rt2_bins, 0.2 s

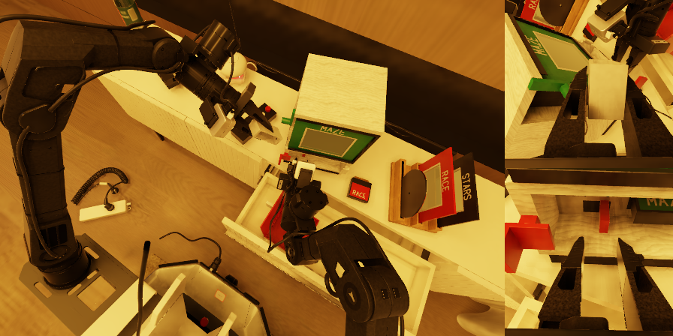R 473 -7 316, 90 31 -29, 33 -94 1, 24. L 412 88 497, 8 -87 -49, -61 35 -71, 22. Camera 183 -33 919, 32 21 -92, 54 -84 0

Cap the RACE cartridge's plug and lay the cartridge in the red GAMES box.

0 124 118 132 126 134 128 184 128 128 128 128 128 128 255
